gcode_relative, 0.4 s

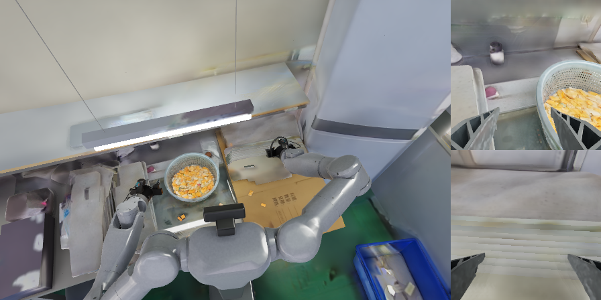R 557 -304 82, 73 11 -67, 14 -99 -1, 82. L 399 301 158, 83 -18 -53, -15 -98 10, 51. Camera -184 7 1273, 54 -4 -84, -11 -99 -3

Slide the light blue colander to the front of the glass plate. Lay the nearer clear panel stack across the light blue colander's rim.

T1 G91 G1 X21.3 Y7.1 Z-4.5 A0.0 B0.3 C-0.5 S81.8
T2 G91 G1 X8.8 Y-8.1 Z-6.0 A-0.6 B2.3 C1.2 S45.4
